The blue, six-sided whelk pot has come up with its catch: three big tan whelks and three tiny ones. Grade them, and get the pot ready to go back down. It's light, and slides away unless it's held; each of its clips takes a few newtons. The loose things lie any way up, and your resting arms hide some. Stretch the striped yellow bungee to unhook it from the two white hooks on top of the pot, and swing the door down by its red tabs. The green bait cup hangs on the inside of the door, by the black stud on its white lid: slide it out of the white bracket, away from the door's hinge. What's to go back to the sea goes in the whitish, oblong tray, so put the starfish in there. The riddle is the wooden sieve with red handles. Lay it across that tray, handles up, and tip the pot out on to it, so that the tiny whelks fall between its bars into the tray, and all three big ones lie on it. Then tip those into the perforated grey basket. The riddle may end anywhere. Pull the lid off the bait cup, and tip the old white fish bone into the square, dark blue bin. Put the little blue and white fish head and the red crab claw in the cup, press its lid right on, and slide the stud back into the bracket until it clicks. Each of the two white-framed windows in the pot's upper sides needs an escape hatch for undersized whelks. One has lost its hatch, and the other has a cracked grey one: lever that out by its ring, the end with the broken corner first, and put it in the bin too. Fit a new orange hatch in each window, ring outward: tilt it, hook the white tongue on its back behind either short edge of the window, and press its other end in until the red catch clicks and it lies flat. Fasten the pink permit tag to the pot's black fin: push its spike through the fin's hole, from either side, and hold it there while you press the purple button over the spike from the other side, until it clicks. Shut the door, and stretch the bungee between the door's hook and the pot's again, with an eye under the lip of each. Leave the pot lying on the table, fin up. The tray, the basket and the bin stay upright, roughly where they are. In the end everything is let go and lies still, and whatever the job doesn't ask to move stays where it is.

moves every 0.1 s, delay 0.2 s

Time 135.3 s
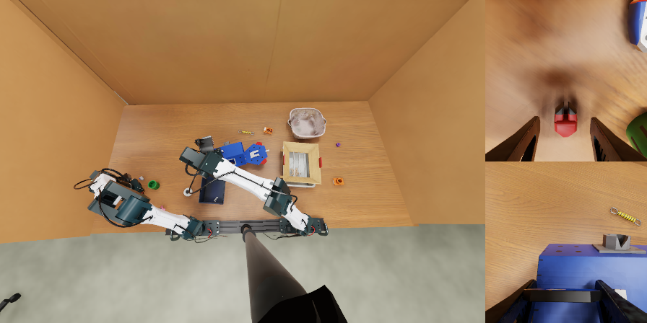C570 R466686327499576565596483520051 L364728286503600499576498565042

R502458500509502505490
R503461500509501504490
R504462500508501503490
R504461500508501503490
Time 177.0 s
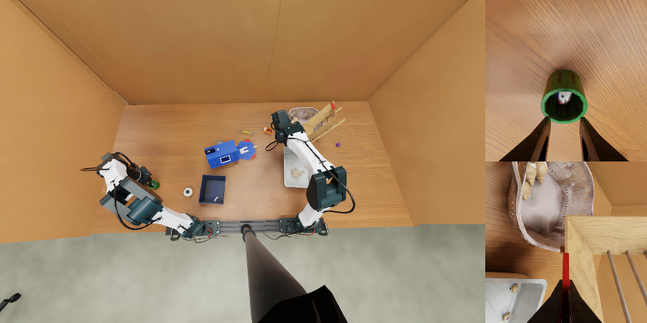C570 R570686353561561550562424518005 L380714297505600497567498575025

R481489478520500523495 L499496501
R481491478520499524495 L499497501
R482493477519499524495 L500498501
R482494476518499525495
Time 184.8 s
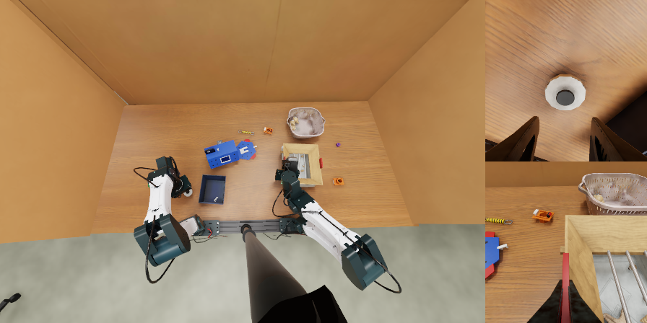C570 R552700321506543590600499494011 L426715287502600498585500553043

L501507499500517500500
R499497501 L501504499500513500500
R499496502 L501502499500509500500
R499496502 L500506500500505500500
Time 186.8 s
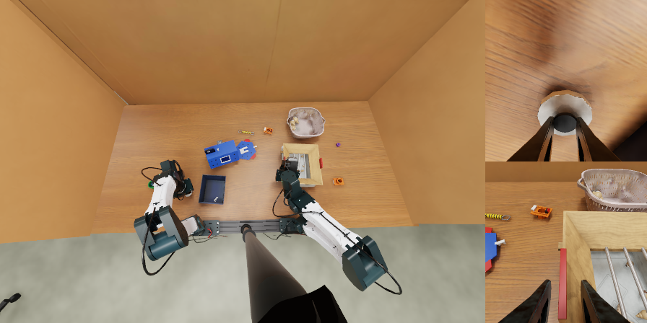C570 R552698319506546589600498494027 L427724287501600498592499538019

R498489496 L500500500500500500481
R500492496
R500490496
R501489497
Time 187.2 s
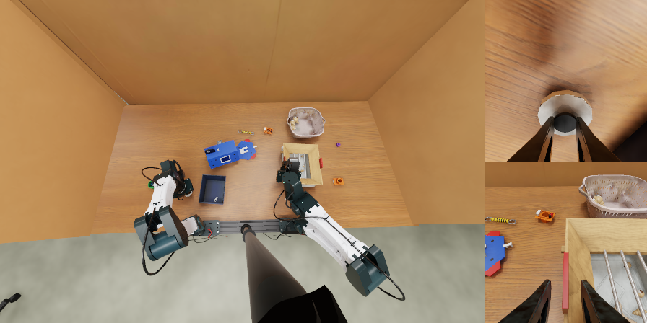C570 R551695318505545589600499496027 L427724287501600498593499538019

R501490496
R501491496
R500492497
R501494499
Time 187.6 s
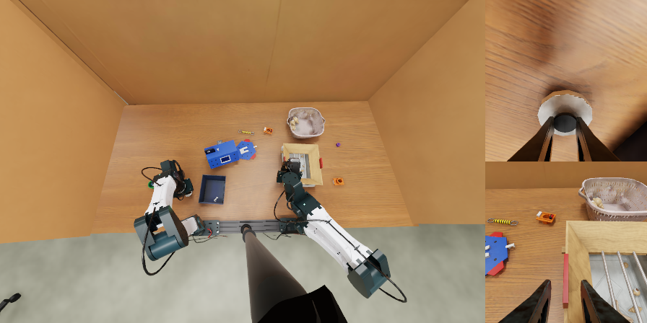C570 R551693316505545589600499496027 L427724287501600498593499538019

R501497500
R501498500
hold
hold
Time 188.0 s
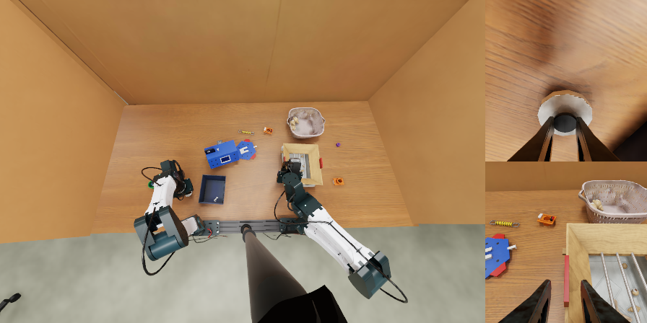C570 R551691316505544590600499495027 L427724287501600498593499538019

hold
hold
hold
hold
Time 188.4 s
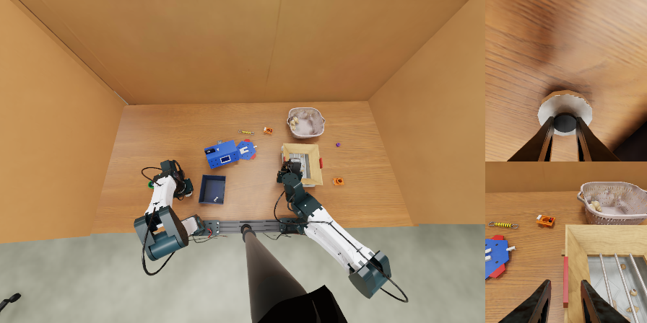C570 R551691316506543590600499494027 L427724287501600498593499538019

hold
L496484501
L493469502
L473457511502498501490
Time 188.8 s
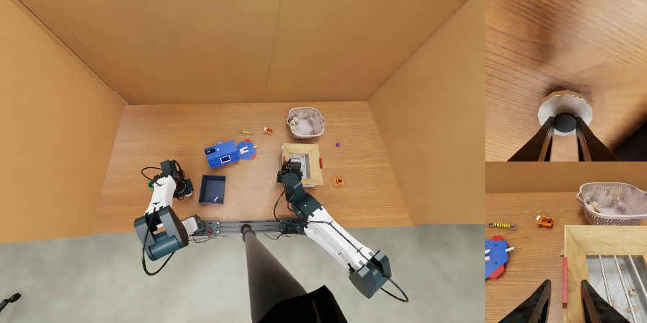C570 R551691316506543590600498494027 L427724286502600497593499538019

L452452523507496503490
L448459522506496503490
L454469516503499502490
L459474513502500501490
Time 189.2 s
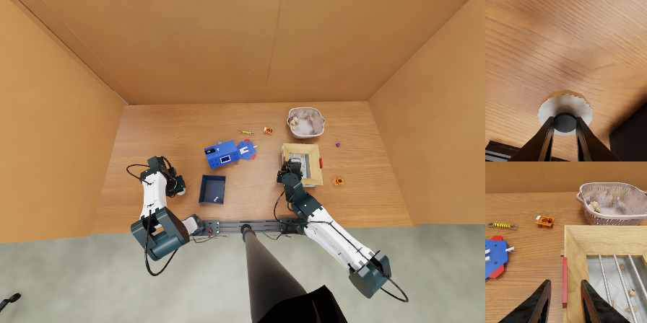C570 R551691316506543590600498494027 L416712289502600497589499545019

L470480510
L468484511502500502490
L464486510501499501490
L455486513501498501490
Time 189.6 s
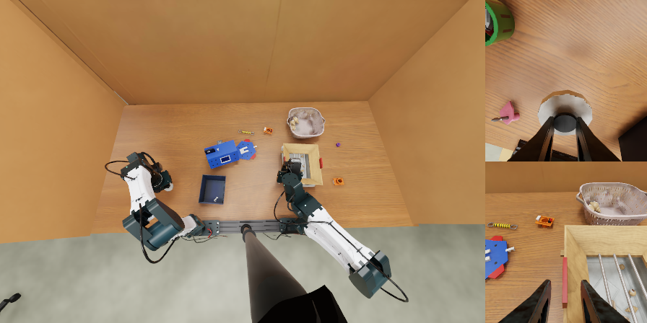C570 R551691316506543590600498494027 L406707291502600497588499547019

L468488509
L468491509502499502490
L468492509
L464493510502498501490
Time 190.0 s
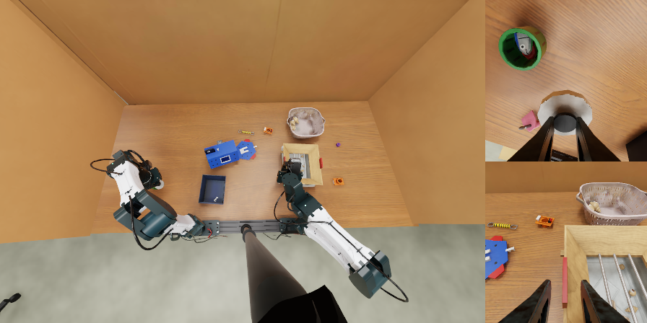C570 R551691316506543590600498494027 L395705294502600497586500551019

L468494509
L476494507501499501490
L483498506
L488501504
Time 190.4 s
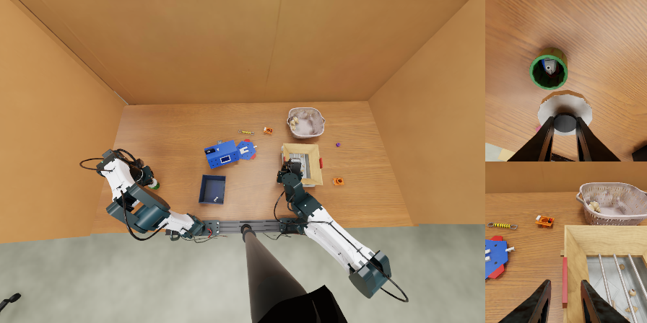C570 R551691316506543590600498494027 L385706296502600497584500554019

L489503504
L489503504
L490504504
L490505503
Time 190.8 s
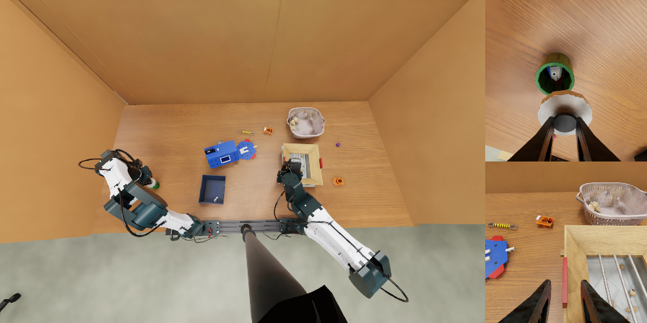C570 R551691316506543590600498494027 L384708296503600496584500554019

L491506502
L493505501
L496503500
L497502499
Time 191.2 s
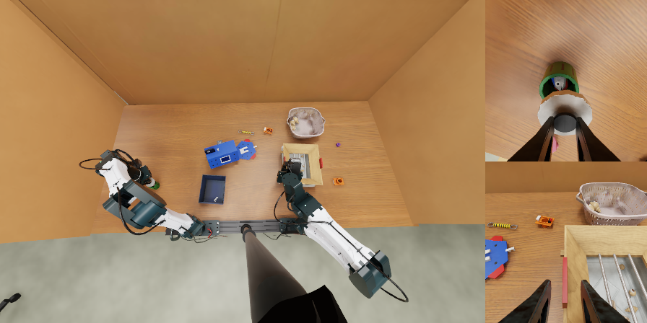C570 R551691316506543590600498494027 L382710297502600497584500554019

L497501499
L497501499
L498501499
L498501500
hold
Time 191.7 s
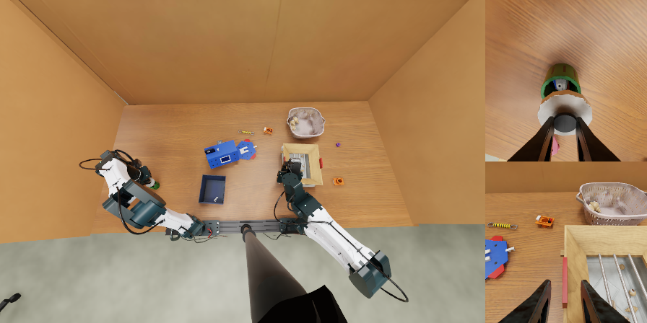C570 R551691316506543590600498494027 L382710297502600497584500554019

hold
hold
hold
L499499501
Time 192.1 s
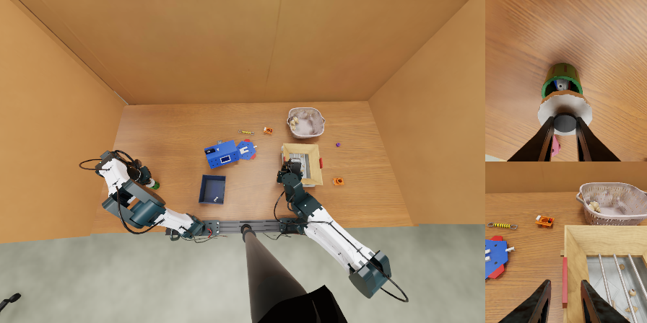C570 R551691316506543590600498494027 L381710297502600497585500553019

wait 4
L499502501
L498505501
L498507500
L499509498
L501508497
L503506497
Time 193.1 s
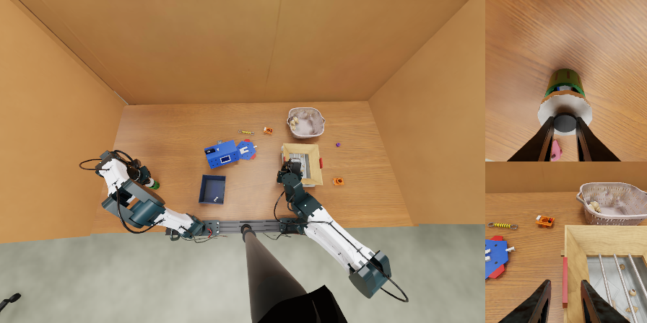C570 R551691316506543590600498494027 L379711298500600498584500554019

L505505496
L505505496
L505505496
L505505496
L504504497
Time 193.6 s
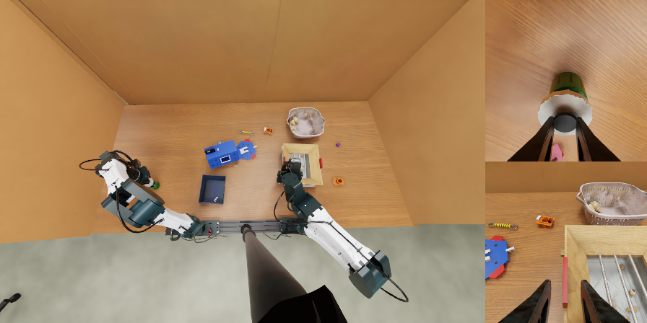C570 R551691316506543590600498494027 L379712297501600498584500554019

L503502498
L502501499
hold
hold
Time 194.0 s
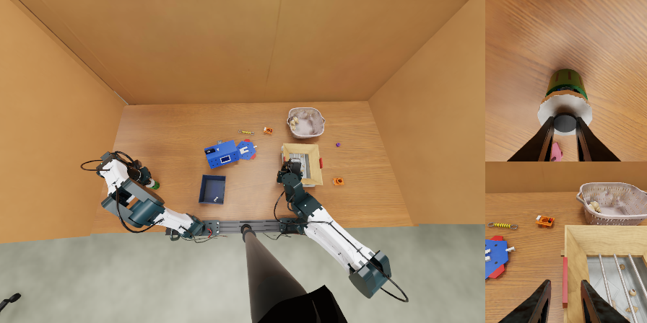C570 R551691316506543590600498494027 L380713297502600497584500554019

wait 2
L500501500
L500502500
L500503500
L500504500
L500504501
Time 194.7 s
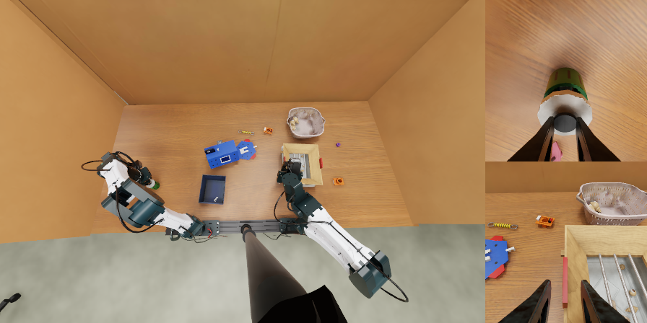C570 R551691316506543590600498494027 L381713296502600497584500554019

L500504501
L499504501
L500505501
L500504500
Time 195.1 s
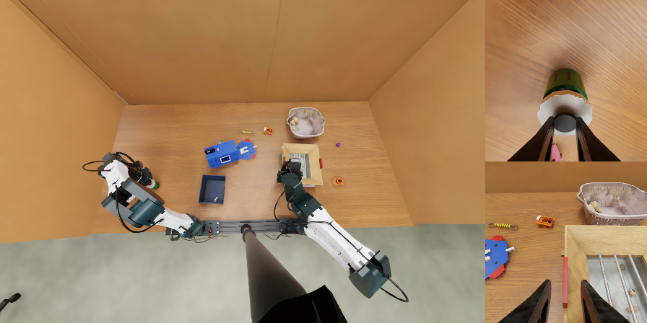C570 R551691316506543590600498494027 L381714296502600497584500554019

L500503500
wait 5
L500503500
L500504500
L500505500
L501504500
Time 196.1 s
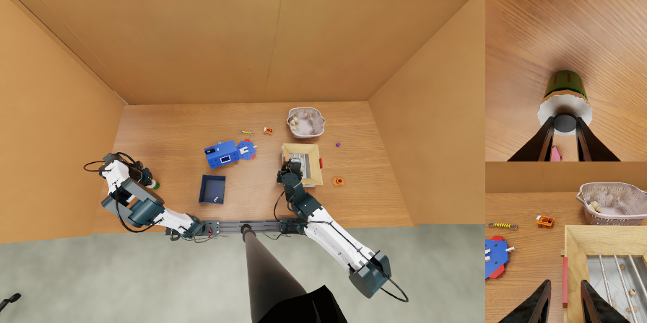C570 R551691316506543590600498494027 L380715297501600498584500554019

L501503500
L500503500
L500504500
L501505500
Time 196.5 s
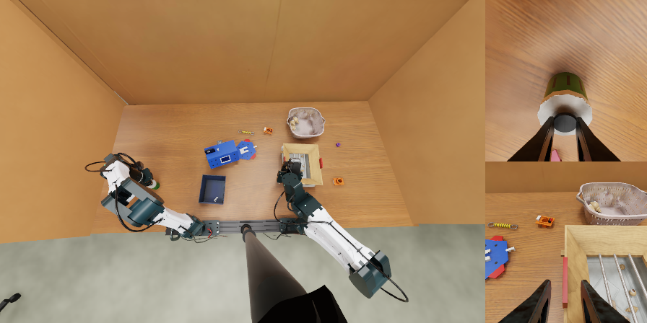C570 R551691316506543590600499494027 L380716296502600497584500554019

L501505500
L501505500
L501505500
L501505500
L501505500
L501505500
L501505500
L501505500
L501505500
L501505500
L501505500
L501505500
L501505500
R500500500500500500540 L501496500
R500501500500500500540 L501487500
R500501500500500500521 L505476501501499499490
L507466504503499499490
L511456511508499501490
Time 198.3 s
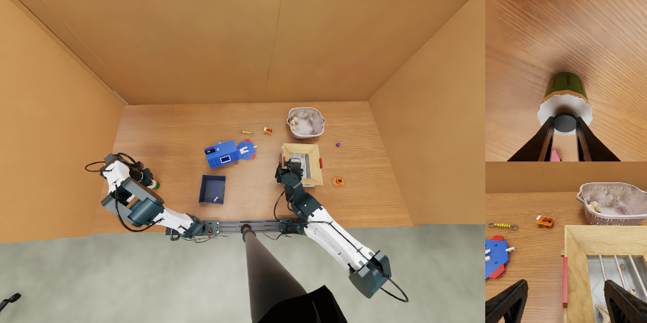C570 R551691316506543590600499494068 L383716294506600494584498554019

L515448518513500501490
L518447519514499501490
R496480502494500504500 L525443523517499500490
R492461505489500508500 L532440523517499498490
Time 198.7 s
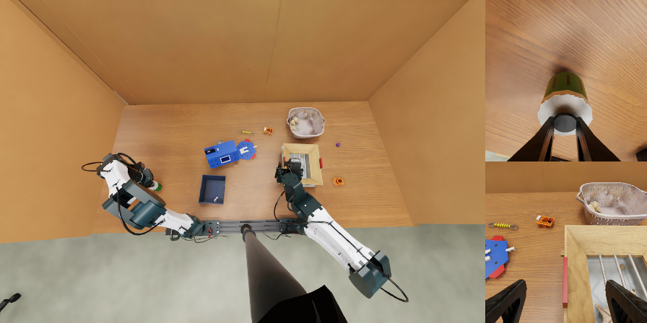C570 R551691316506543590600499494069 L387708294509600497584494553019

R487455510489500514500 L535440523518499497490
R487468512490501516500 L532441524518499498490
R490489508488501514500 L528449520516498498490
R490498507487501513500 L530451519516498497490
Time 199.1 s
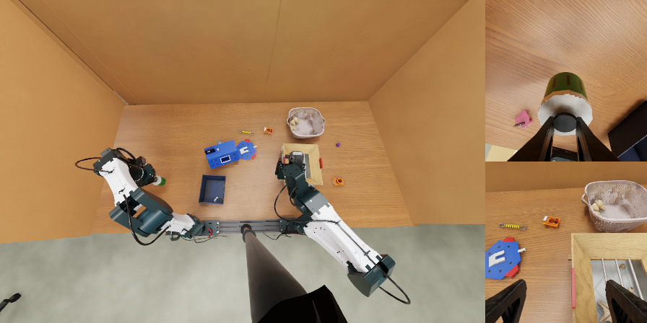C570 R548679317501555584600505495069 L397696298514599507584485552019

R490499507486501514500 L533452518516498496490
R490500507488501513500 L532453517516499497490
R489499507488501513500 L535454518517499496490
R489500507486501513500 L538455517517499495490
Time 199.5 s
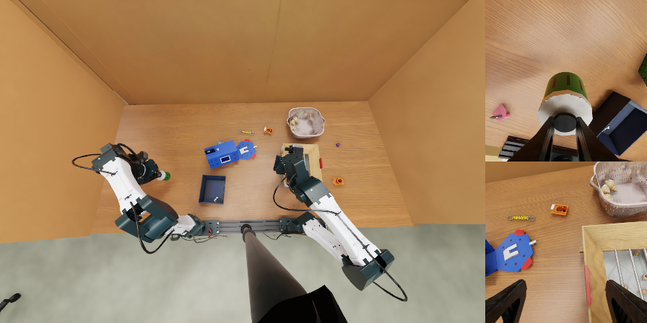C570 R545679319495567574599515493069 L406687301519597515583476550019

R491500507487501512500 L537457515516499495490
R490500507487501513500 L540459515517499494490
R490500506487500513500 L543460515517499493490
R490500507488500513500 L543463512516499492490
